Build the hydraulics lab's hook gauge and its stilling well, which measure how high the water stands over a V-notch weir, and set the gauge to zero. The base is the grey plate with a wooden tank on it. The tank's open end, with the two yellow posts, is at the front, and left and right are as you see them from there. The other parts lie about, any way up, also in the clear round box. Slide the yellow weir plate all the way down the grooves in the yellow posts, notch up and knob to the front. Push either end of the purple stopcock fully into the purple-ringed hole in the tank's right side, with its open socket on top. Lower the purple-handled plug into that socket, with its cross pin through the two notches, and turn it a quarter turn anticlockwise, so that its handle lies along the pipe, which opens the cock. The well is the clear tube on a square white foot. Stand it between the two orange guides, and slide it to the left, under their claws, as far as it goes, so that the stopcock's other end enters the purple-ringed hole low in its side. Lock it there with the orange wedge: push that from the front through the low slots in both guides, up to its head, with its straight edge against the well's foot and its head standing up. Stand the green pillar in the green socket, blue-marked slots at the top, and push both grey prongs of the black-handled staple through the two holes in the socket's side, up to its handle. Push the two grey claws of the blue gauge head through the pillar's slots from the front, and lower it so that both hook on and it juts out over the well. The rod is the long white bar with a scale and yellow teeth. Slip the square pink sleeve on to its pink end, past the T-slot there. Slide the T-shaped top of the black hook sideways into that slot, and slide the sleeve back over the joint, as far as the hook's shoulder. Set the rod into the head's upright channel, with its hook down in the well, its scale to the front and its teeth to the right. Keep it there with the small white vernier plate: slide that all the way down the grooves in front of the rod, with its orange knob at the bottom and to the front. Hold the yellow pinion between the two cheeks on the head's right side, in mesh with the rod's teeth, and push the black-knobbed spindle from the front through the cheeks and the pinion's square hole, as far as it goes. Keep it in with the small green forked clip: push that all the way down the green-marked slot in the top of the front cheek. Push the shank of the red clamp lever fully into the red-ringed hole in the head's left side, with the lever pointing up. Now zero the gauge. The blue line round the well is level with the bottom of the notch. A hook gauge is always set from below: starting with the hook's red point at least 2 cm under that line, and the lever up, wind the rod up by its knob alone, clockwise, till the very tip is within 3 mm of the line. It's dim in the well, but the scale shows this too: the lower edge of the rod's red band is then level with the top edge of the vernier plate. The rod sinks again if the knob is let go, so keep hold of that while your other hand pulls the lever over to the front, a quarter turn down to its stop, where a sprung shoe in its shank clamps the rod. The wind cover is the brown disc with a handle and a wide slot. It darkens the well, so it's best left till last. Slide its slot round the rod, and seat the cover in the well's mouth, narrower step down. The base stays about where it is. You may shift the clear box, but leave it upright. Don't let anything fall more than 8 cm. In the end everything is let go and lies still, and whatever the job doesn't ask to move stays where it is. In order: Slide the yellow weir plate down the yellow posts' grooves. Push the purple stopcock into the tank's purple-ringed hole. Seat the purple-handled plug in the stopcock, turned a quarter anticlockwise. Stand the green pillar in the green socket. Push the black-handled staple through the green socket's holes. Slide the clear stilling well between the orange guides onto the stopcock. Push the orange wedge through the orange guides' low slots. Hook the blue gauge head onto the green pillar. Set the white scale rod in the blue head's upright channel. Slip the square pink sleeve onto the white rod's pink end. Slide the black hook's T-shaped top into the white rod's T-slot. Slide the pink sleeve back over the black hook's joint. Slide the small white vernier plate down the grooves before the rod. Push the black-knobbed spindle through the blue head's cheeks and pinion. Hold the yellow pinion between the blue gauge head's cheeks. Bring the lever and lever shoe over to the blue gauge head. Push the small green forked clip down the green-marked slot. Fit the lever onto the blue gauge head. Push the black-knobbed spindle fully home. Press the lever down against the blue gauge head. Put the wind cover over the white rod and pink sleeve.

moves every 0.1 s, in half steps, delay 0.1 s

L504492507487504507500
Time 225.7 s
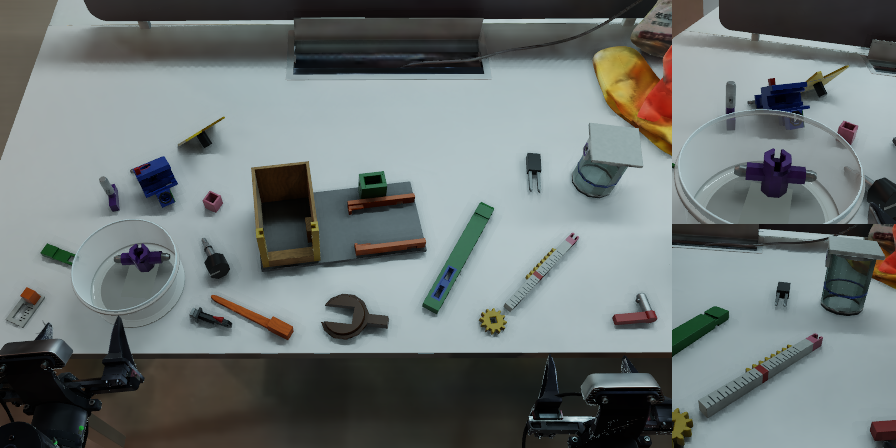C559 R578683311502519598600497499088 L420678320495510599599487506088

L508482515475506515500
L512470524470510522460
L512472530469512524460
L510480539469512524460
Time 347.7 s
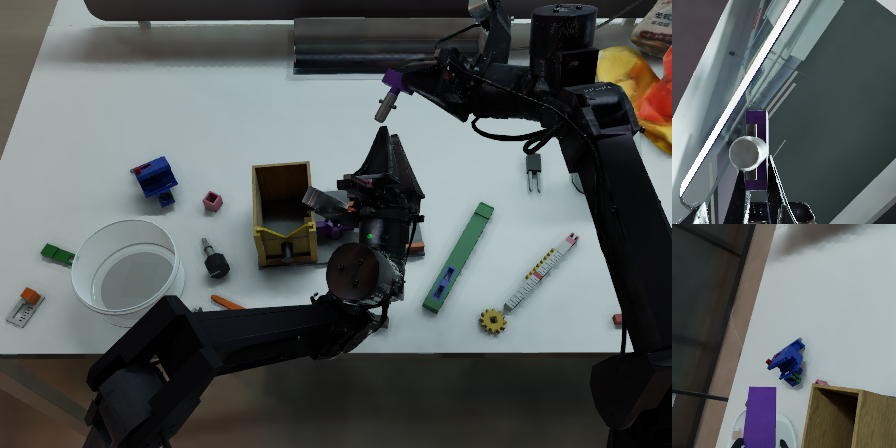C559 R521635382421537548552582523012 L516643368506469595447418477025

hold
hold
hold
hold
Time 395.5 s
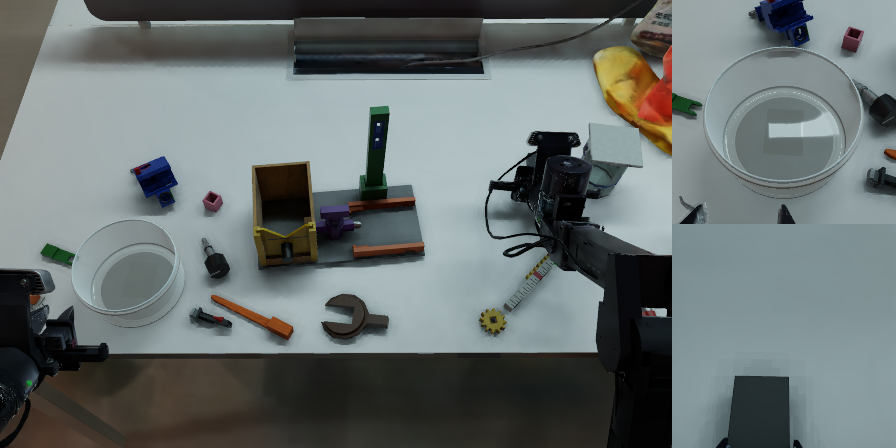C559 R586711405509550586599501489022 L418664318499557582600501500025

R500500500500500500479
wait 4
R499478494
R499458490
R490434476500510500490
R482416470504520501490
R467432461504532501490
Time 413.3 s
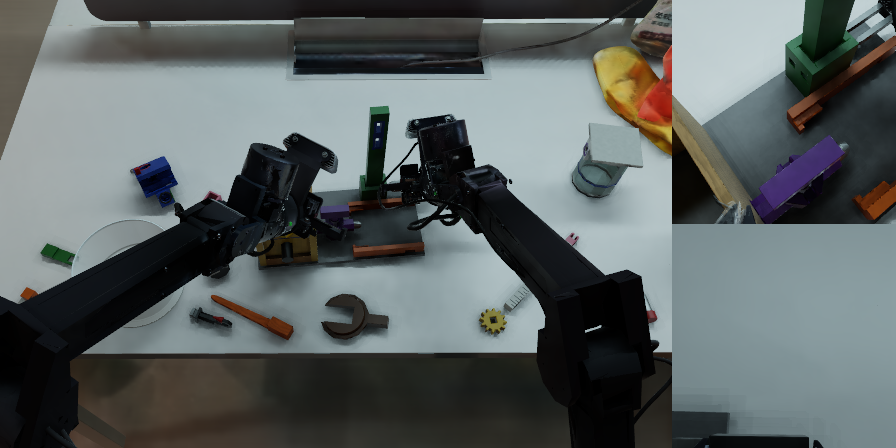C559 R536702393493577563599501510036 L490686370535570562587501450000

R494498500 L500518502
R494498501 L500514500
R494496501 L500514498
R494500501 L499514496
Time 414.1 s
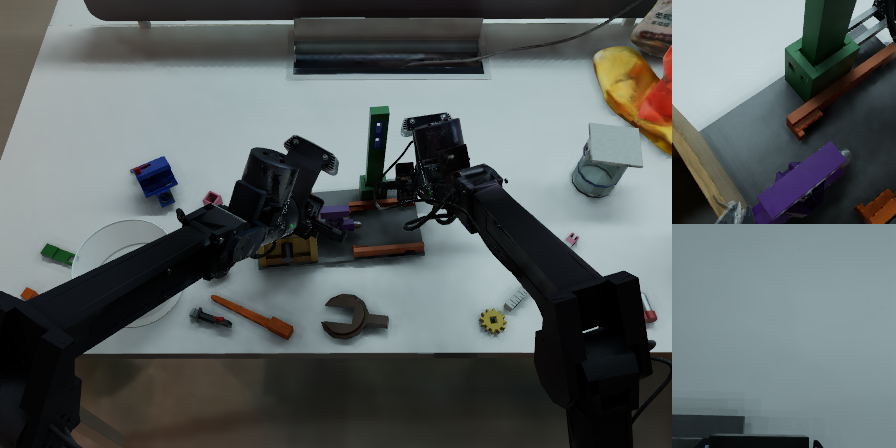C559 R535700393493577564599501510036 L490686371536568563587500450000

R495508497 L499512494
R495506497 L497512495
R496504499 L497512495
R494506500 L497512495
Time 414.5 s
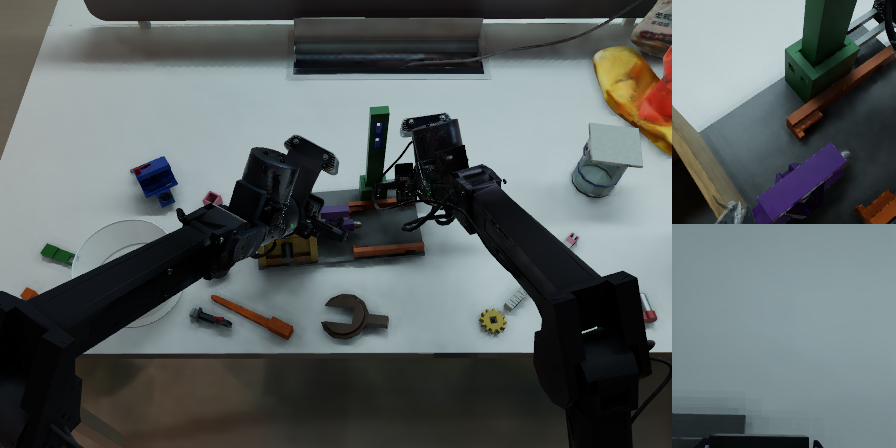C559 R534701393493577564600500510036 L491686371536568563587500450000

R494506500 L497510495
R490506501 L497510495
R487506499 L497510495
R487506499 L497510495
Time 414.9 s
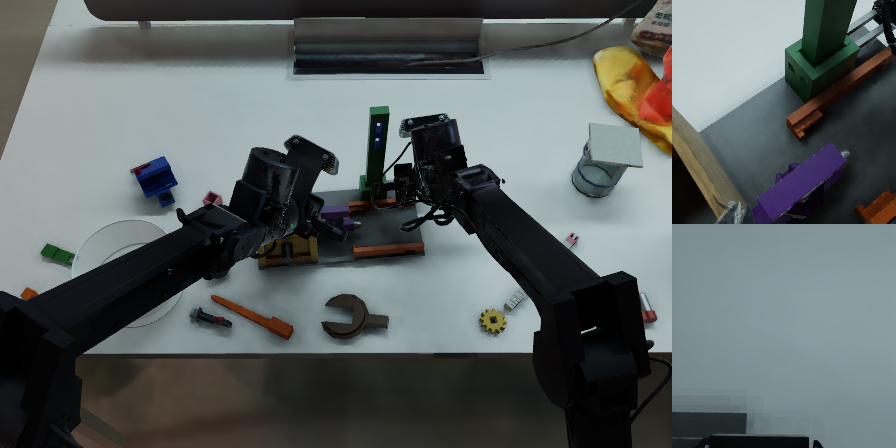C559 R534701392494577564600500510036 L491686371536568563587500450000

R490506501 L497510495
R492506502 L499510494
R492506502 L499510494
R492506502 L497510495
R492506502 L497510495
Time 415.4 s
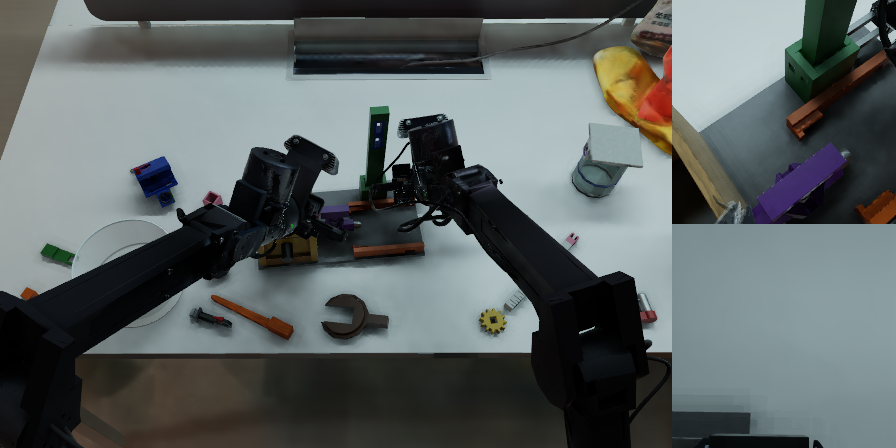C559 R534701392494577564600500509036 L491686371536568563587500450000

R494504500 L497510495
L497510495
L497510495
L499510494
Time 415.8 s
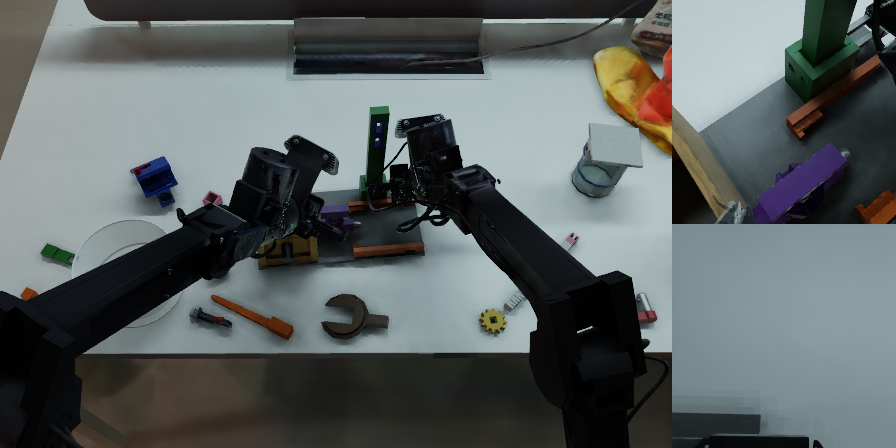C559 R532701392493577563599501510036 L491686371536568563587500450000

L499510494
L497510495
L497510495
R496502499502502500490 L497510495
R489502499504502501490 L497510495
R487502497 L497510495
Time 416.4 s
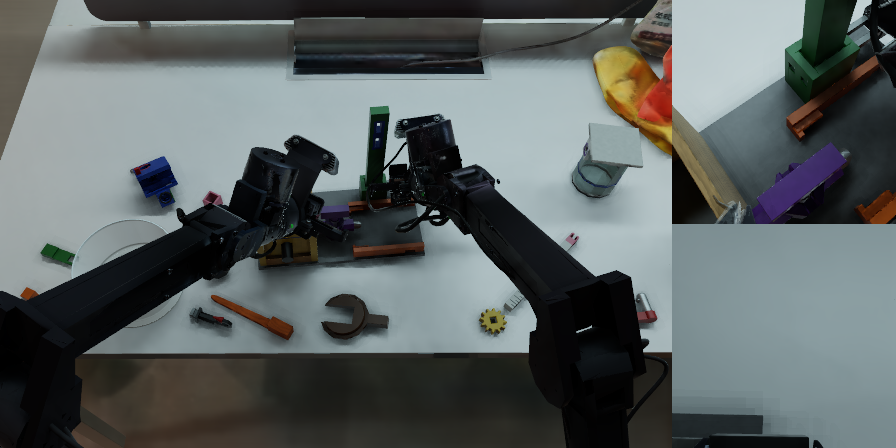C559 R532701392493577564599501510036 L491686371536568563587500450000

R487500497 L499510494
R485502498 L499510494
R489502499 L499510494
L497510497
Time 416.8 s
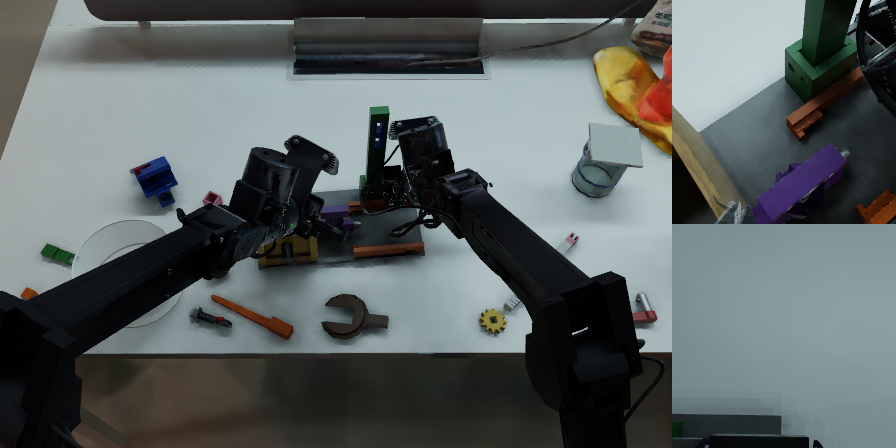C559 R530701392493576565600501510036 L491686371536568563587500450000

L497510497
L497508495
L497510495
L499510494
L499510494
L497510497
L497510497
L497510495
L499510494
L497510495
L497510497
R502500500500500500514 L497508497
R502500500500500500512 L499510494
R502500500500500500511 L499510494
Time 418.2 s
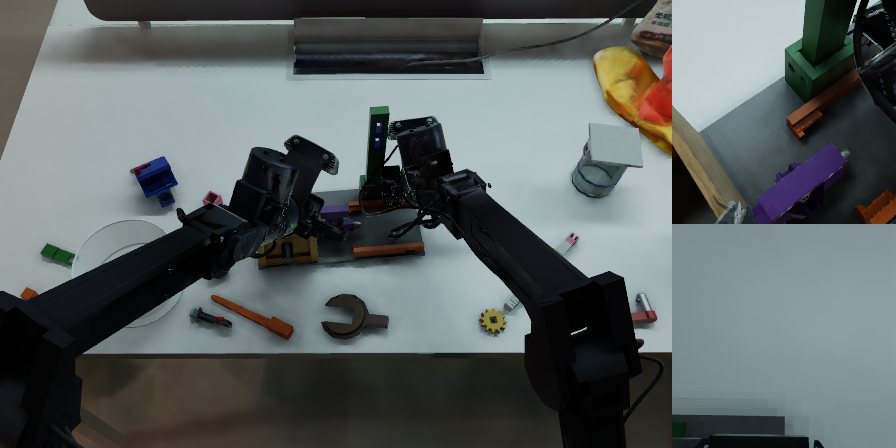C559 R529701392493576565600501510041 L491686371536568563587500450000

L497510495
L497510497
L497508497
L497510495
L499510494
L499510494
L497508495
L497508497
L497510497
L499510494
L499510494
L497508497
L497510495
L497510495
L497510497
L499510494
L499510494
R500492492 L497510495
R500484485 L497510497
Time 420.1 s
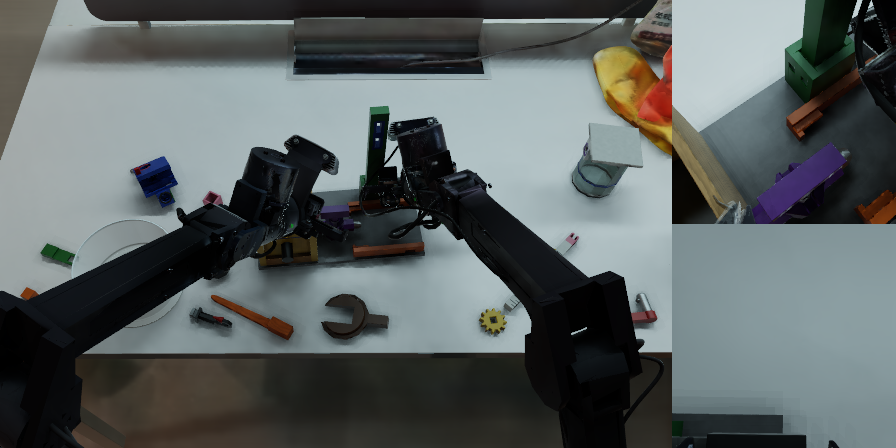C559 R530702392493576565600501510048 L491686371536568563587500450000

R503480487501496506500 L497510497
R504482491502490510500 L497510495
R510492499505482519460 L499508494
R514498505506476525460 L499510494
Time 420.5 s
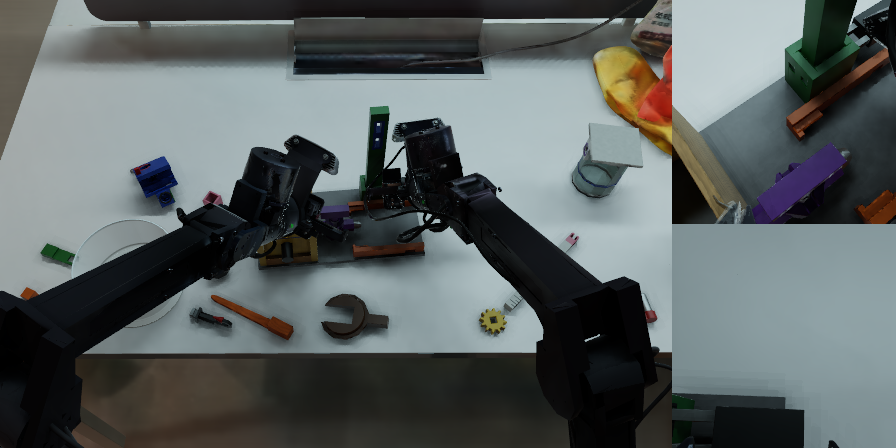C559 R530699389487575565599506513041 L491686371536568563587500450000

R515496509507474529465 L497510495
R511492510509472529485 L497508497
R506492507509470529500 L499508496
R505494505508468531500 L499510494
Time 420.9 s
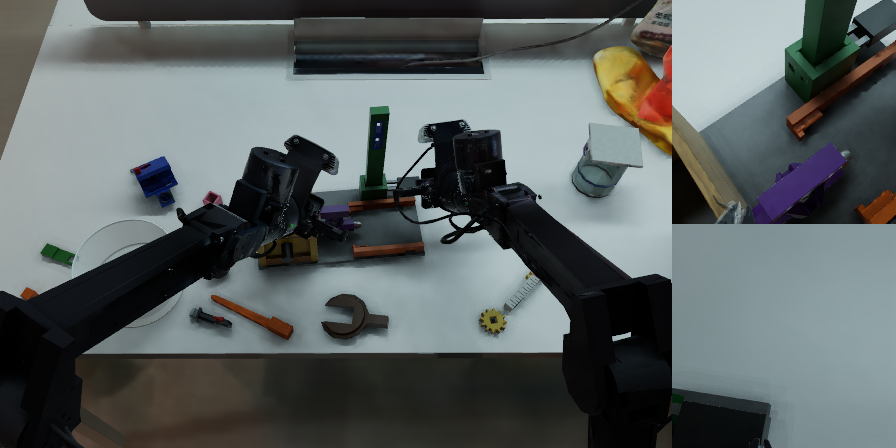C559 R535700391465569564594522527000 L491686371536568563587500450000

R507496504508470531500 L497510495
R507504504507470529500 L497510497
R504514501504472526500 L497510495
R502516500504474524500 L497510495
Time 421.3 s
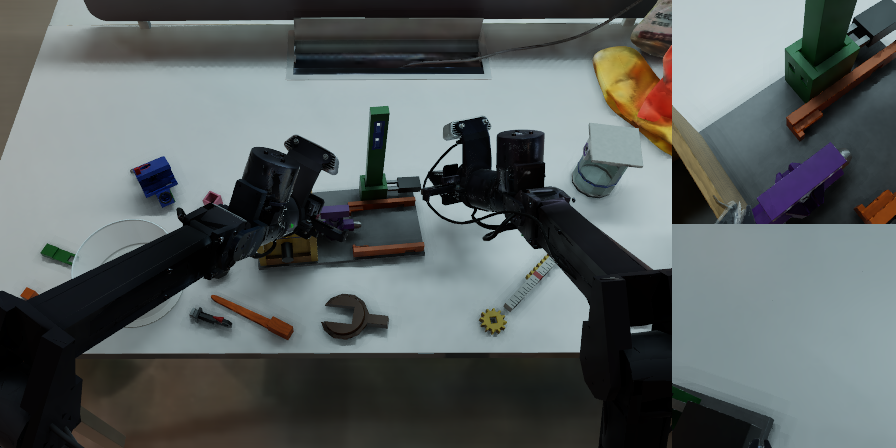C559 R538699392443557560582538543000 L491686371536568563587500450000

R498508500504482516500 L497510495
R492506500502490508500 L499510494
R484506500503494503500 L499510494
R481512499 L497510497
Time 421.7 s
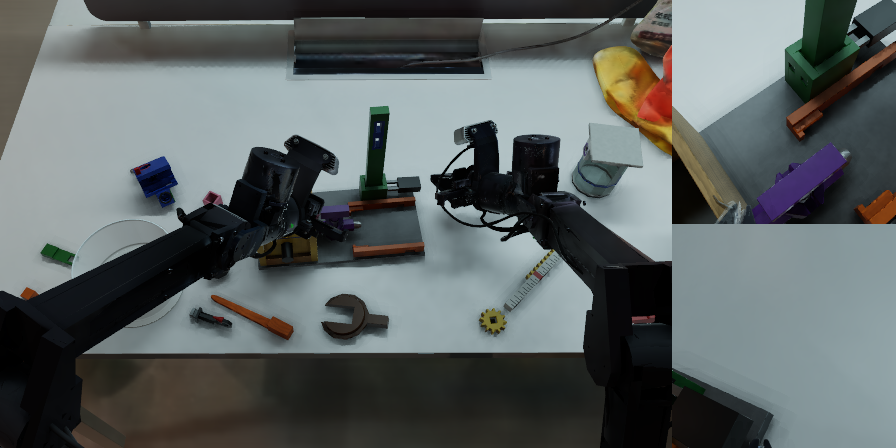C559 R539701392434551556575543550000 L491686371536568563587500450000

R483516496 L497510495
R488516495 L497510495
R493512498 L497510495
R495508497 L497510495
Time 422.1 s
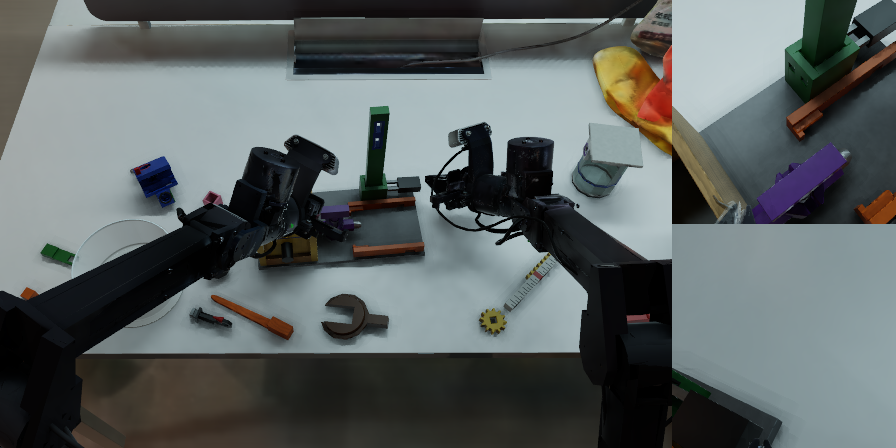C559 R537701392433550555574543551000 L491686371536568563587500450000

R495508497 L499510494
R495508497 L499510494
R495508497 L497510495
R496506499 L497508497
R496504499 L497510495
L497510495
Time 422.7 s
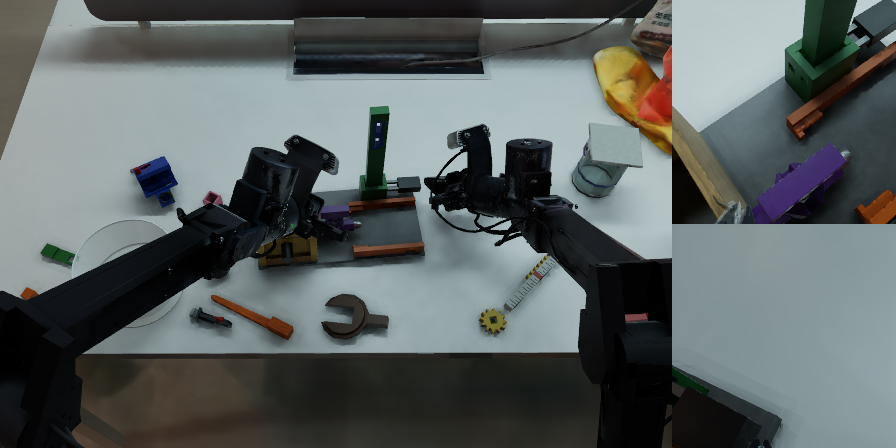C559 R536703392433550555574543551000 L491686371536568563587500450000

L497510495
L497510495
L497510495
L499510494
L499510494
L497510495
R498500499 L497510497
R496500499 L497510495
R493500498 L497510495
R494498500 L497510495
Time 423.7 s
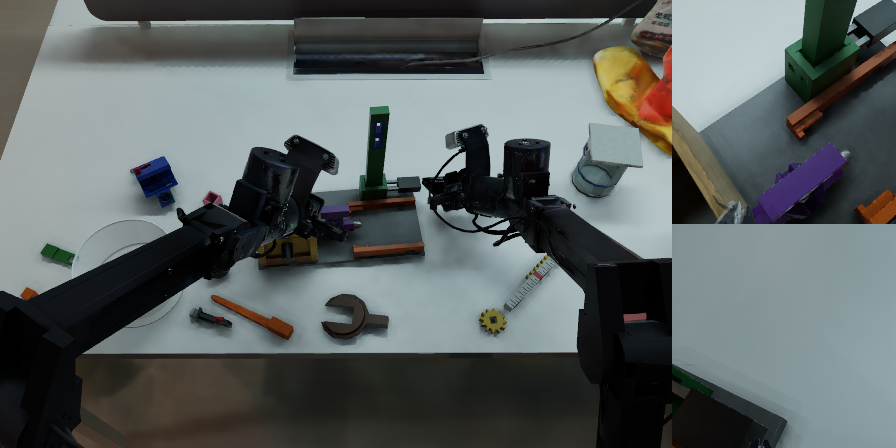C559 R536703392432550554574544552000 L491686371536568563587500450000

R494500500 L499510494
R496500499 L499510494
R494502500 L497510497
R492502500 L497510497
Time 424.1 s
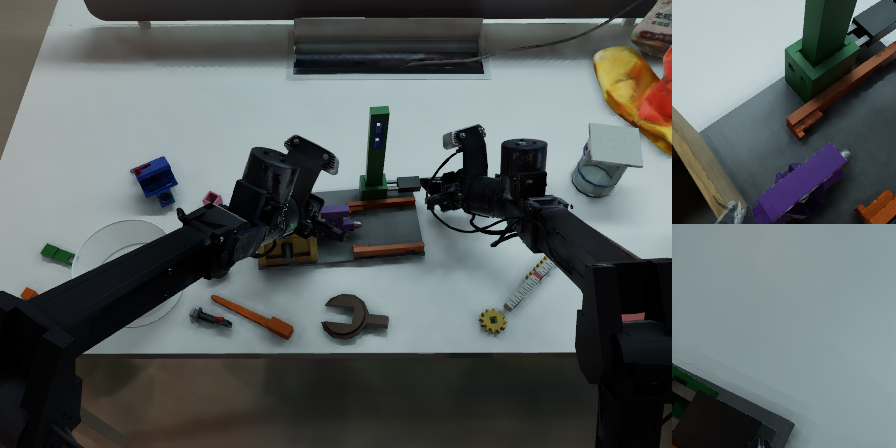C559 R535703392432550554574544551000 L491686371536568563587500450000

R490500501 L497510495
R487500499 L497510495
R487500497 L497510495
R486498495 L499510494
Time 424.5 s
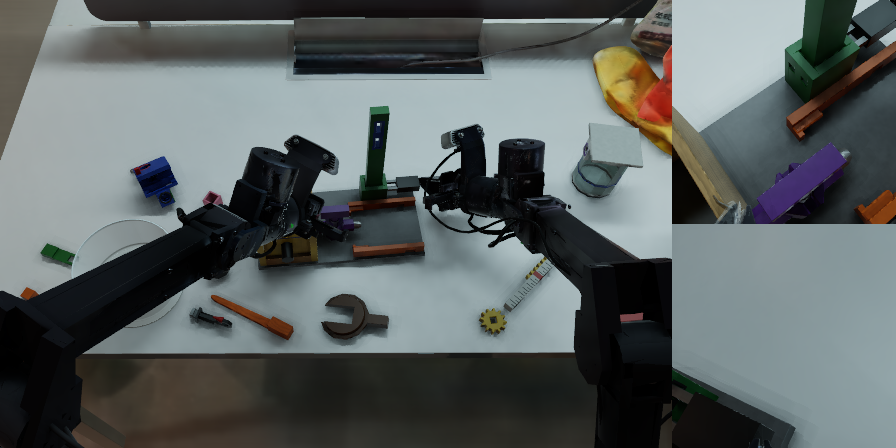C559 R534703392433550555574544551000 L491686371536568563587500450000

R489500497 L499510494
R491502496 L497510497
R493502498 L497510497
R494502500 L497510495
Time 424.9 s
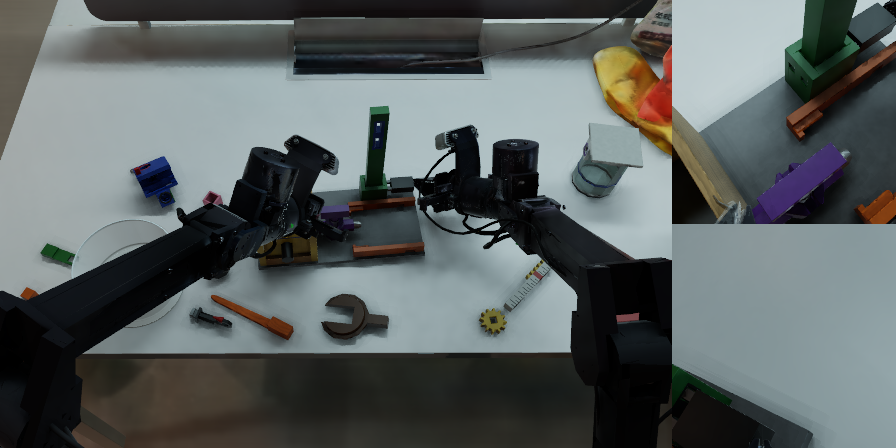C559 R532703392432550554573544552000 L491686371536568563587500450000

R494500501 L497508495
R495498503 L497510495
R494498501 L499510494
R494498501 L499510494
